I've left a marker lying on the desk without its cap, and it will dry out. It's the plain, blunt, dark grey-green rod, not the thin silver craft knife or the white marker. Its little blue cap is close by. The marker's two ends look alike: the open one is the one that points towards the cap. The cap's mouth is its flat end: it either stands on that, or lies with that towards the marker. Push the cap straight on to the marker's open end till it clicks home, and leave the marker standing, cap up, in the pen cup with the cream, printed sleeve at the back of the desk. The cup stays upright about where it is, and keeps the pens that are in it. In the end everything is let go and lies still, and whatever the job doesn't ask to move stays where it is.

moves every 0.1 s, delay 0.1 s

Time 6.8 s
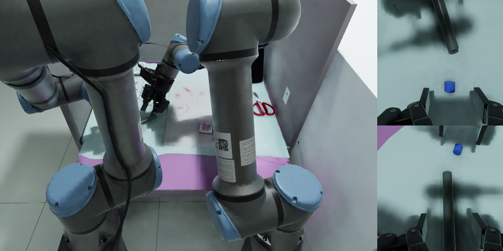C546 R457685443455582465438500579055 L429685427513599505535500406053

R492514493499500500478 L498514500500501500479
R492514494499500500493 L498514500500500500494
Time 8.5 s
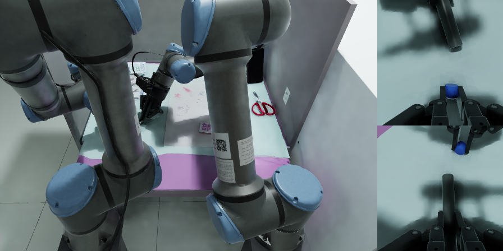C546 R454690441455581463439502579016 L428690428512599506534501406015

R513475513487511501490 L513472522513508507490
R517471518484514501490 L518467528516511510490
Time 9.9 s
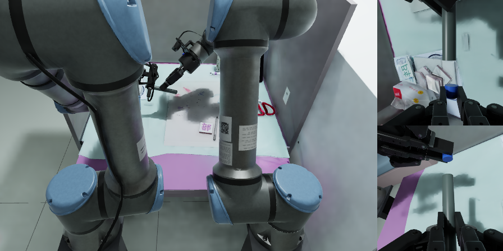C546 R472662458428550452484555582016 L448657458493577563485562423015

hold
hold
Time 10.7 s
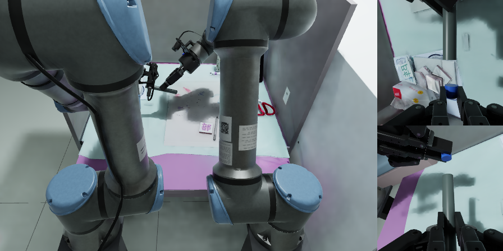C546 R472662458428550452484555582016 L448656458493577563486562423015

R497500499 L503502500500499495490
R496499500 L504502500
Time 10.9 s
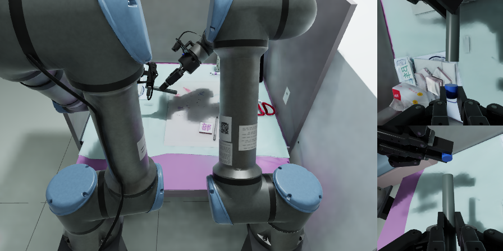C546 R472662458428550452484555582016 L448657458496577563489563423015

R496499500 L503502500
R496498500 L504502500
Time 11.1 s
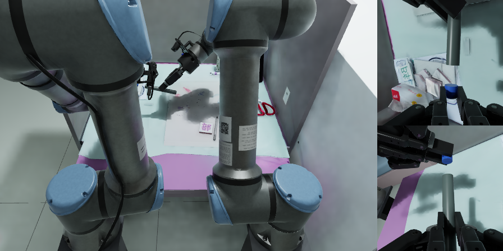C546 R471662458428550452484555582016 L449657458496577563489563423015

R497498501 L503501500
R497498501 L504501500
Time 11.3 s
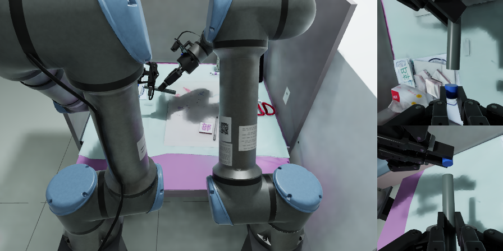C546 R471662458428550452484555582016 L450657458496577563489563423015

R497498501 L503501500
R497499501 L503502500
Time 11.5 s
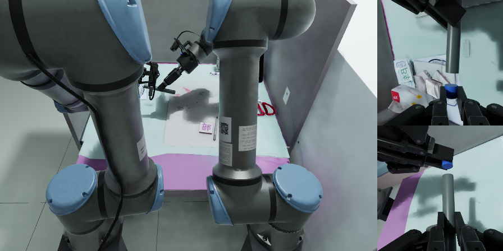C546 R470662458428550452484555582016 L450657458496577563489563423015

R497499501 L502501500
R497499501 L503502500
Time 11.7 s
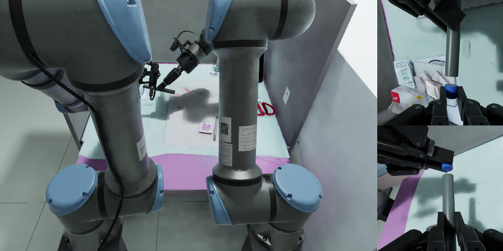C546 R470662458428550452484555582016 L450657458496577563489563423015

R496499500 L503502500
R496499501 L503502500
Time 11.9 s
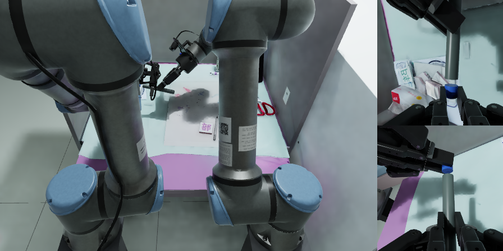C546 R469662458428551452484555582016 L451657458496577563489563423015

R496499501 L503501500
R496498501 L504501500
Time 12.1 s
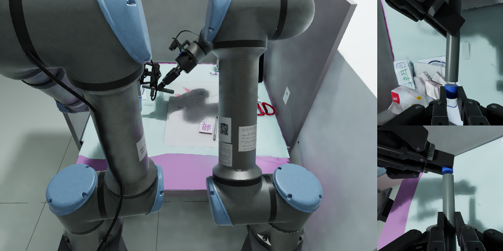C546 R469662458428551452484555582016 L451657458496577563489563423015

R496499500 L505502500
R498500500 L502502500
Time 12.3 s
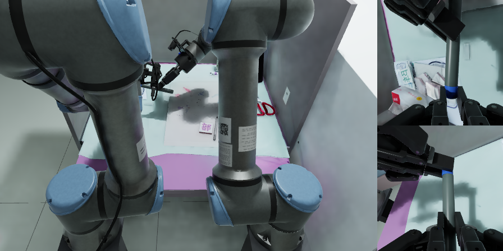C546 R468661458428551452484555582016 L451657458496577563489563423015

L502502500
R498500500 L502502499
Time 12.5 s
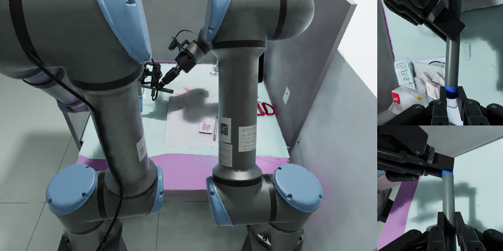C546 R468661458428551452484555582016 L451657458496577564489563423015

R498500500 L502502499
R498500500 L502502499
R498499500 L502502499
R498499500 L502502499
R498500500 L502502499
R499500500 L501501499
R500500500 L500501499
R501500500
L500501500
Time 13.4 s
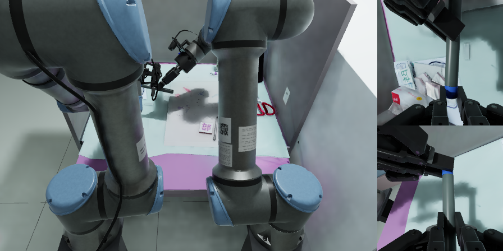C546 R469661458428551452484555582016 L451657458496577563489563423015

hold
hold
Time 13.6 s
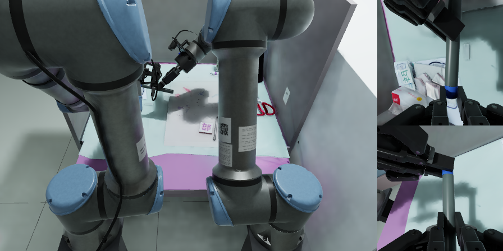C546 R469661458428550452484555582016 L451658458496577563489563423015

hold
hold
L499501500
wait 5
R501500501500500500527
R502499502500500500527
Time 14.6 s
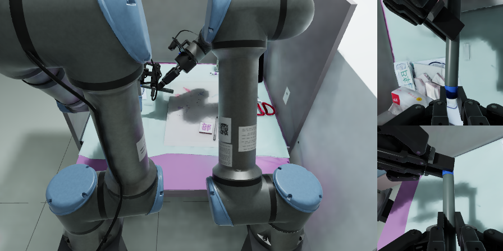C546 R469661458428550452484555582016 L451658458496577563489563423015

R504497503500500500527
R504495505500500500517
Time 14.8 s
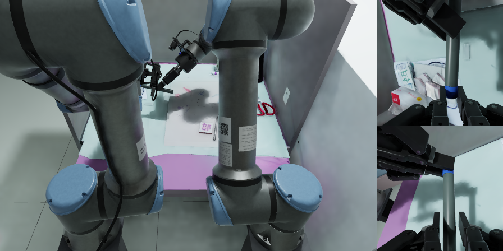C546 R469661458428550452484555582037 L451658458496577563489563423015

R509489506500500500505
R513484508
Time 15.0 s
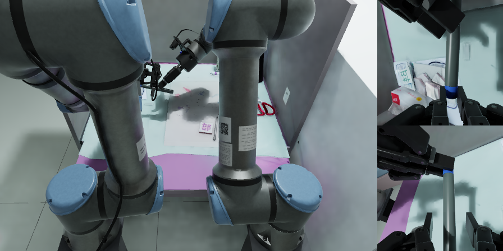C546 R470660459428550452484555582043 L451658458496577563489563423015

R525475500503499496500
R533468492507498493500
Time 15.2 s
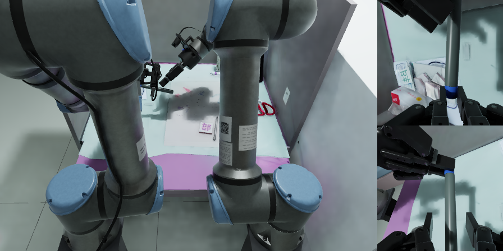C546 R474656460429551452484555582043 L451658458496577563489563423015

R540463482510497488500
R541464479511497486500
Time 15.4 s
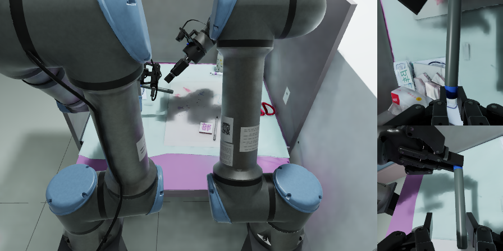C546 R481650457433558454486551585043 L451658458496577563489563423015

R541464477512497484500
R541464477513497484500
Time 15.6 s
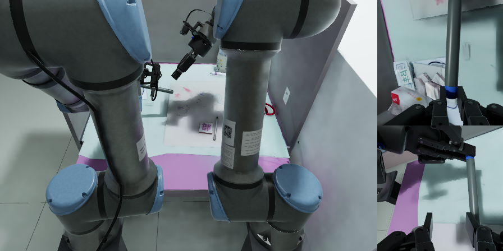C546 R489643453440568457490546588043 L451658458496577563489563423015

R540466478513497484500
R539466479513497484500
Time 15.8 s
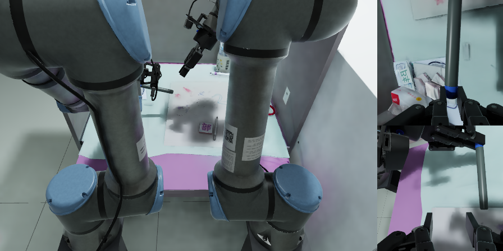C546 R496637449449577462492540591043 L451658458496577563489563423015

R539467479513496484500
R539466479513496484500
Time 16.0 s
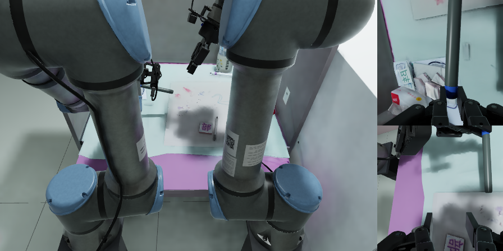C546 R503631445457584467494533594043 L451658458496577563489563423015

R541465478513496484500
R541464478513497484500
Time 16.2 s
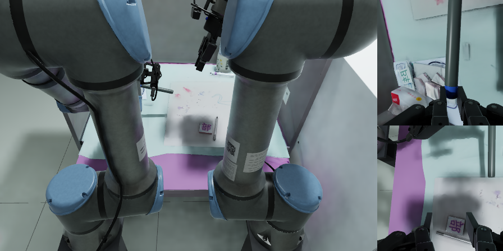C546 R511625441467591473494527596043 L451658458496577563489563423015

R541465478512497485500
R539465478512497487500
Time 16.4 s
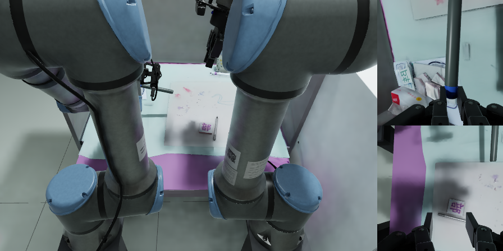C546 R518619437477595480495519598043 L451658458496577563489563423015

R531473483508498491500
R522480487506499494500
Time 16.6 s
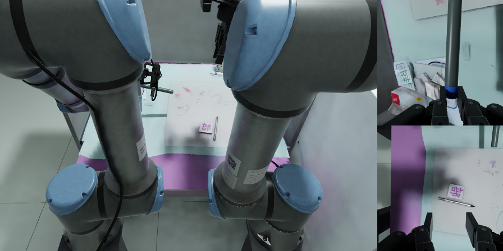C546 R525613433484598486494513599043 L451658458496577563489563423015

R510491495502500497500
R504495498
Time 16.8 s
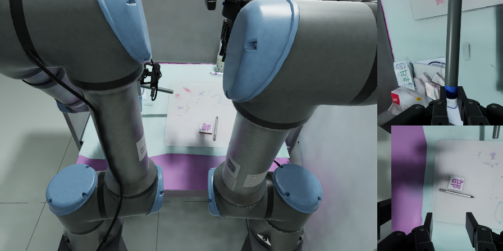C546 R527611432486598488494512599043 L451658458496577563489563423015

hold
hold
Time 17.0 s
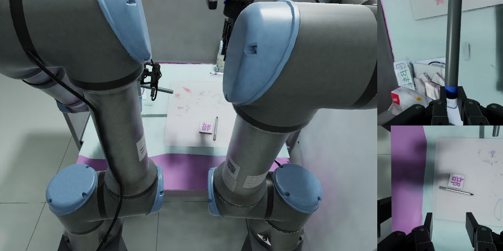C546 R527611432486598487494512599043 L451658458496577563489563423015

hold
L501498503500501501490
L505493514501505503490
L511486531502510507490
L519479549504516511490
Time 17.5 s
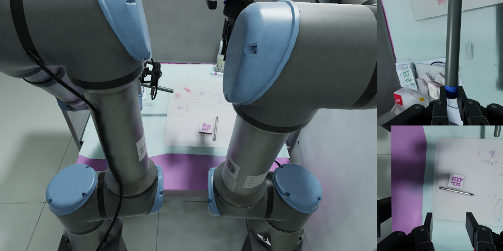C546 R527611432486598487494512599043 L452655463497576564483563424015

L528474562505520515490
L538470572506524518490
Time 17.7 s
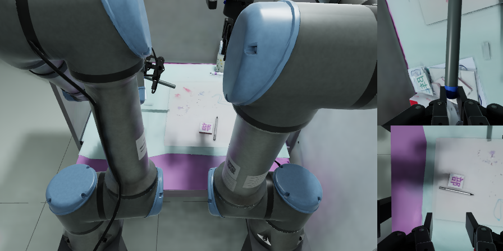C546 R527611432486598487494512599043 L457651474498574567469563429015

L549467579507526521490
L560465582508528523490
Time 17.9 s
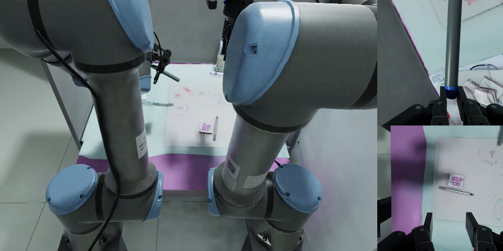C546 R527611432486598487494512599043 L464645488500571570450561438015

L571465582509529524490
L581467578510530525490
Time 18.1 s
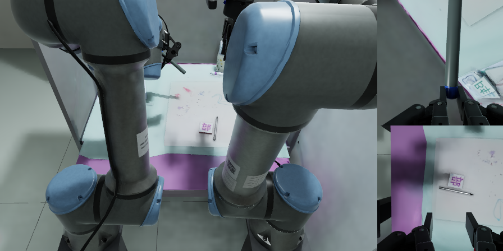C546 R527611432486598487494512599043 L476638503502567574431555453015

L589470572511530525490
L594472563511528525490
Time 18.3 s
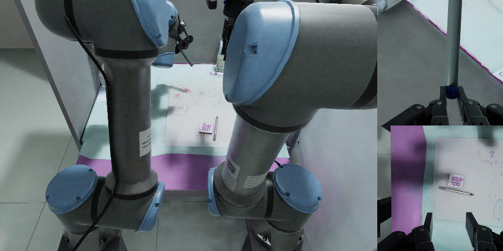C546 R527611432486598487494512599043 L492633516506562578416545471015

L596475553511526524490
L595478543511524522490
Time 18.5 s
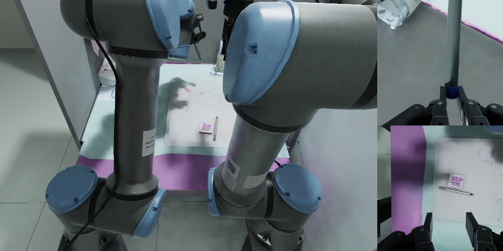C546 R527611432486598487494512599043 L509628527510558581406533488015

L589482533511522520490
L580485523510518517490
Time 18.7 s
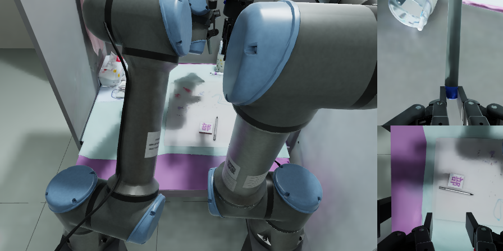C546 R527611432486598487494512599043 L526624534515554583402521504015

L568490515508515515490
L552493509506511511490
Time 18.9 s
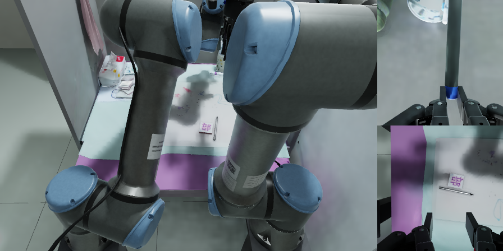C546 R527611432486598487494512599043 L538622537518550584402511515015

L532496504504507507490
L515498501502503503490
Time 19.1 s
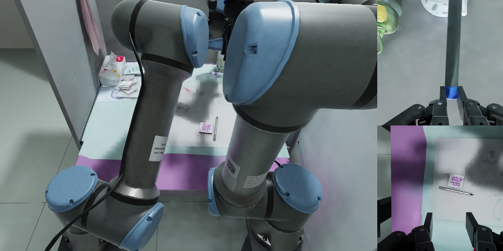C546 R527611432486598487494512599043 L545621538520549585402505520015

L505499499
L502500500
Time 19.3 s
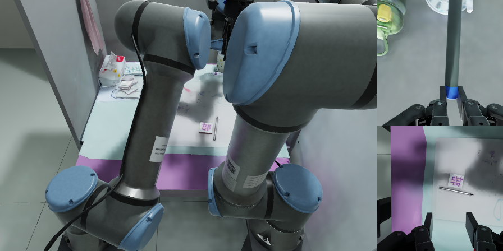C546 R527611432486598487494512599043 L546620538520548585402504521015

L502501499
hold
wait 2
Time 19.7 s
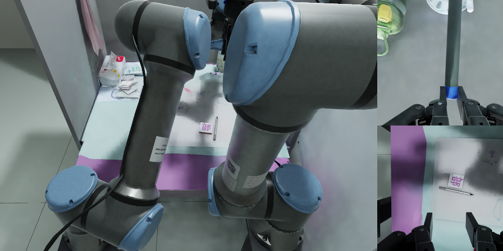C546 R527611432486598487494512599043 L546621538520549585402504521015

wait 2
L502501505505500498490
L504502510510500497490
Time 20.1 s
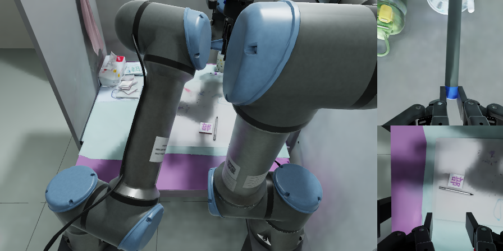C546 R527611432486598487494512599043 L547621538521548585402504521015

L505504513514500496490
L505504513514500497490
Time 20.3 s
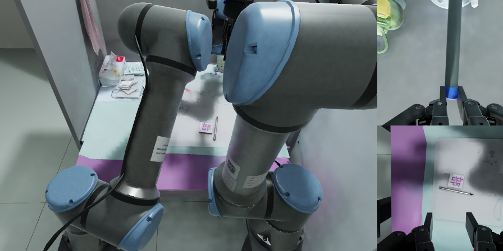C546 R527611432486598487494512599043 L548621541522539589402505522015

L505505513514500497490
L505505513514500497490
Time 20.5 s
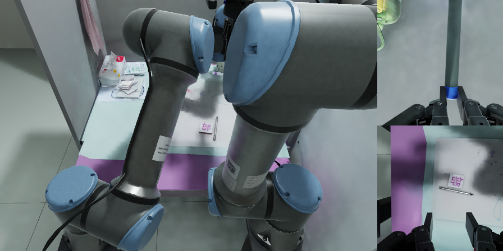C546 R527611432486598487494512599043 L549622543522531592403505522015

L504508511513500497490
L504509509512500497490
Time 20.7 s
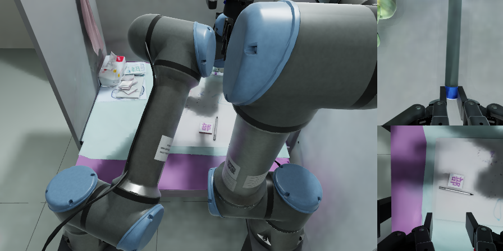C546 R527611432486598487494512599043 L549623545523525594403505522015

L503512506507500498490
L502513504
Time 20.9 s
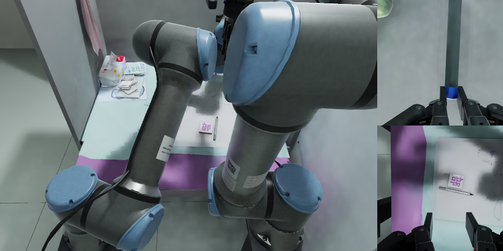C546 R527611432486598487494512599043 L550625547523516596403505523015

L501514502
L501513501
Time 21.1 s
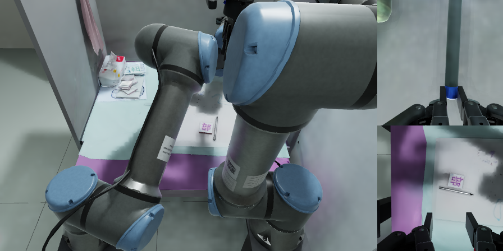C546 R527611432486598487494512599043 L550628547523516596403505523015

L501513501
L500513500500500501490
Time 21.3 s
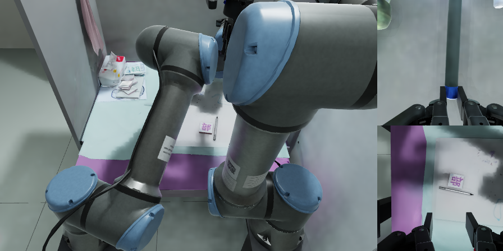C546 R527611432486598487494512599043 L550630547523516596403505523015

L500514501
L500514500
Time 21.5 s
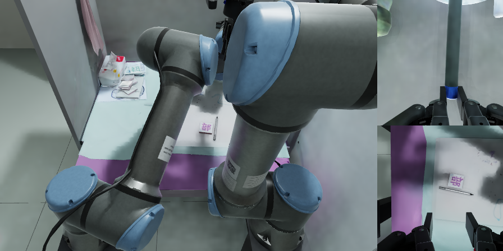C546 R527611432486598487494512599043 L550633547523517596403504523015

L501515500499500500490
L501514500
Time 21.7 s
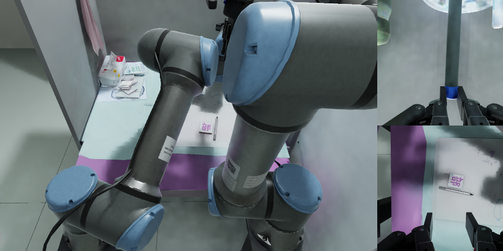C546 R527611432486598487494512599043 L551635548523517596403504523015

L501514500499500501490
L500515500
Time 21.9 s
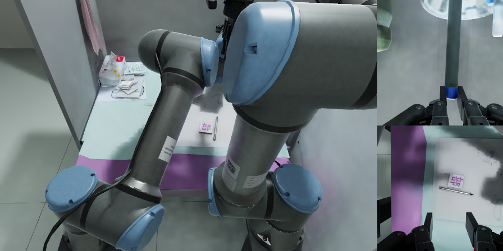C546 R527611432486598487494512599043 L551638548523518596403504523015

L500513500
L500514501499500501490
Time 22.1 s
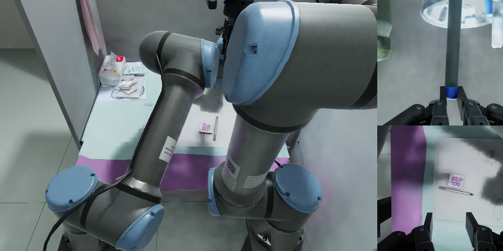C546 R527611432486598487494512599043 L551640547523518596403503523015

L500514501
L500514501
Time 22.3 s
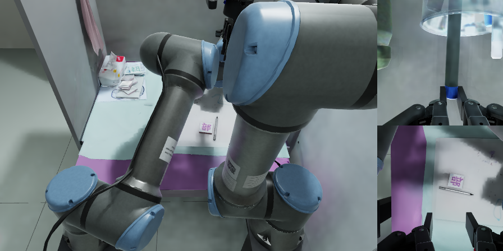C546 R527611432486598487494512599043 L551643548523519595403503523015

L500514500
L501514500499500501490
